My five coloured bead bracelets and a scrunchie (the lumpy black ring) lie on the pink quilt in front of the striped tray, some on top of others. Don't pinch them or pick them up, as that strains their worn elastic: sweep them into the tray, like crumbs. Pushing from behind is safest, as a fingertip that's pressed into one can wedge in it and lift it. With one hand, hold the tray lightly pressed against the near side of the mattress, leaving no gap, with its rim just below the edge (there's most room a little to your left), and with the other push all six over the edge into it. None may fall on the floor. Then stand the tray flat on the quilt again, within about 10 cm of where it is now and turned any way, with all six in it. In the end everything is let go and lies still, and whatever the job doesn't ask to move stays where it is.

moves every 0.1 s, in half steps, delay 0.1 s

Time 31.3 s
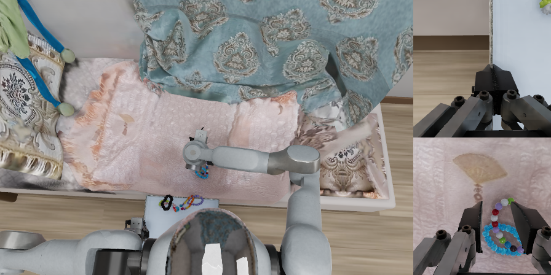C571 R502820340505597524597501476032e583729302 L435845272505586551600500491002e370717243

R520502521
R517502517500504498500
R517502517e501476514
R511500515e499474516
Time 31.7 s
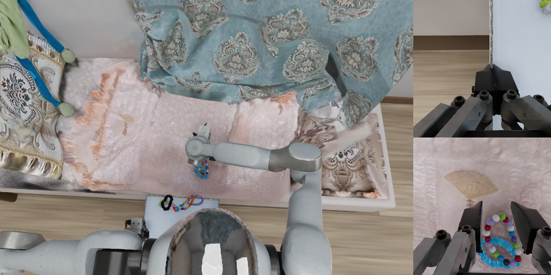C571 R505820344507597524596500473032e584726303 L435845272505586551600500491002e370717243

R513500517502502498500
R513502511
R513502511500504498500
R509500507e499482510
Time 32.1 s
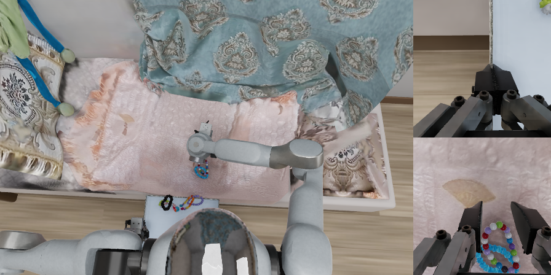C571 R507820347508597524596500472032e584723305 L435845272505586551600500491002e370717243

R504500504e497482510
hold
hold
hold
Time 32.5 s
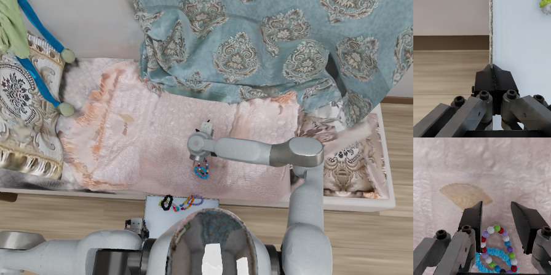C571 R508820348508597524596499471032e584722306 L435845272505586551600500491002e370717243

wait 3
R498526500500498500492
R498550498500496500492
R503560492498496500494
R504556494
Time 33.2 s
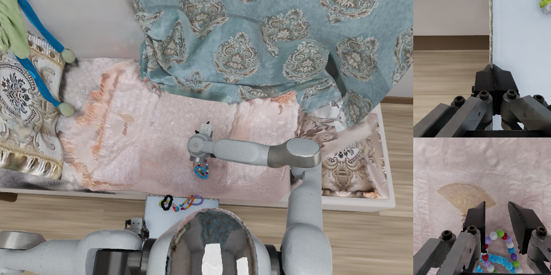C571 R507826348507597525596500472025e583723305 L435845272505586551600500491002e370717243

R501538490
R499524482
R489510465
R484504445498498500500
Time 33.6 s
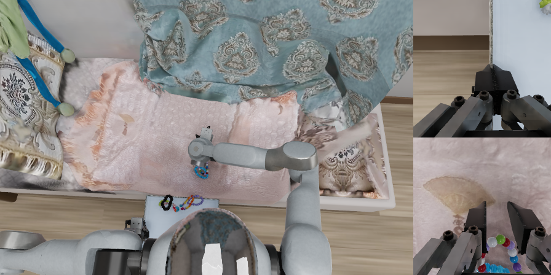C571 R507833346508597524596499472024e581727304 L435845272505586551600500491002e370717243

R479502427496498500500
R480502425494498500500e503526482
R478502423494498500500e503528482
R478500423
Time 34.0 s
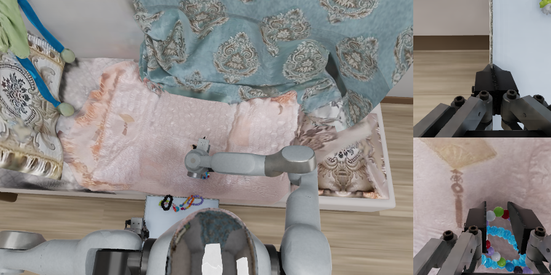C571 R504833333508597522596498473024e581730302 L435845272505586551600500491002e370717243

R478498425496500502500
R476500422494498502500
R478502423494498502500
R478504423
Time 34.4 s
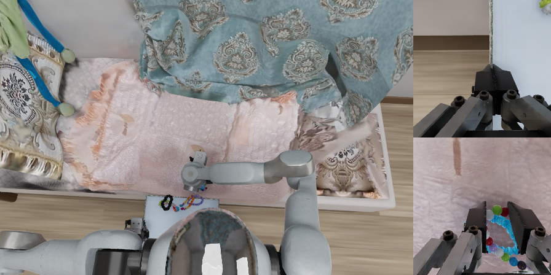C571 R500833319507598519596499472024e581734299 L435845272505586551600500491002e370717243

R480506423496498500500
R478506421494498502500
R484506441
R485510439e482508499
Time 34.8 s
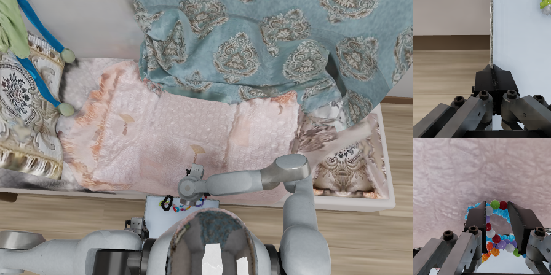C571 R496834305505598517596500473024e578737297 L435845272505586551600500491003e370717243

R483514433496498500500e478510498
R483514433494498500500
R485504433
R483492429496498500500
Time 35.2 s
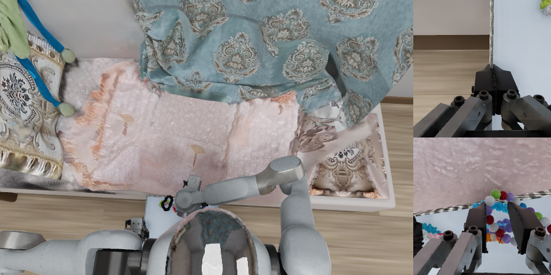C571 R493836293505599515596499472024e575740296 L435845272505586551600500491003e370717243

R484490443
R492454479
R500418504
R493414513
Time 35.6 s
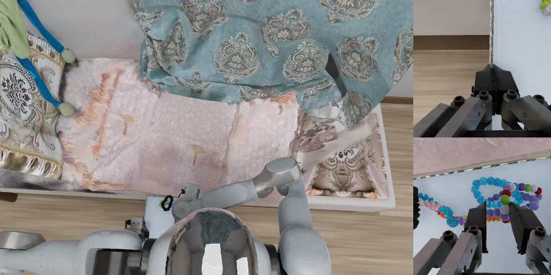C571 R491830285506599513596498474024e573740296 L435845272505586551600500491003e370717243

R497432510
R500464504
R498486502e499486512
Re499490508
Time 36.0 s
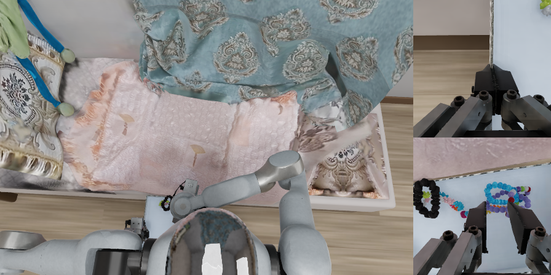C571 R491819286505599513596499474024e573735300 L435845272505586551600500491003e370717243

hold
hold
hold
R477498518502498502486 L500498500
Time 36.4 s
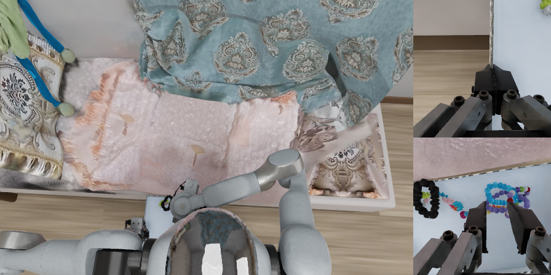C571 R491819286505599513596499473024e572734301 L435845272505586551600500491003e370717243

R455500537506494504486 L500496500
R444498552510492505490 L500496500
R444500554510494505500 L500496500
R444500554510494505500e461482517 L500496500
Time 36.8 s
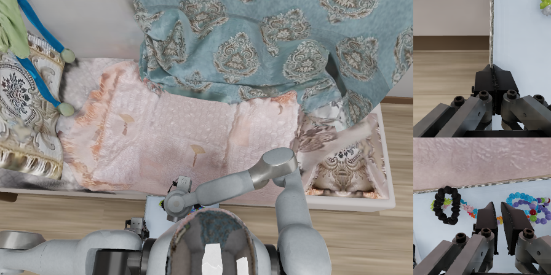C571 R482819293501598518598503478010e567733303 L435845272505586551600500491003e370717243

R465500537506496504500e471480516
R469504536506494502500 L498496500
R457510543508494503500 L498496500
R449510548508494503500 L500496500
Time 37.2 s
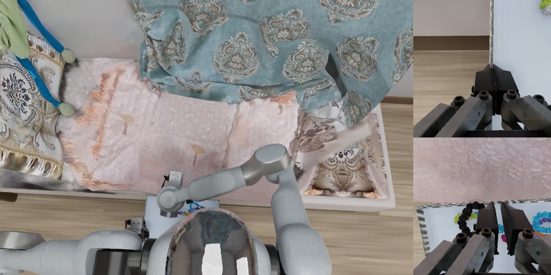C571 R473819301497597523598507483010e562733304 L435844272505586551600500491003e370717243

R470538526504498502500
R483564509
R496546502
R502538498
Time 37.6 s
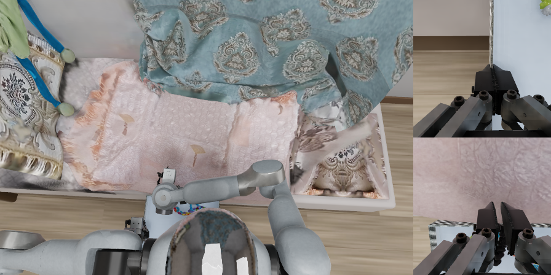C571 R467827306495596527599509486010e560744294 L435844272505586551600500491003e370716243

R500542504e499514484
R504540494
R503526486e499514486
R497514464490498501500
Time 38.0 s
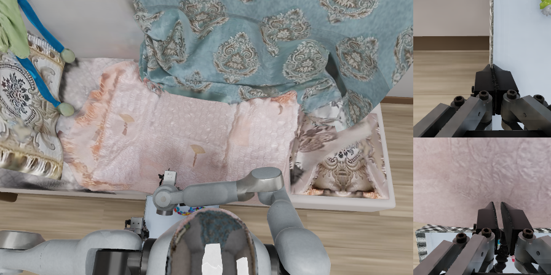C571 R467834306495596527599509485010e559749289 L435844272505586551600500491003e370716243

R494514444480498503500
R491508436474498504500
R493504430470498504500
R494500450478498504500
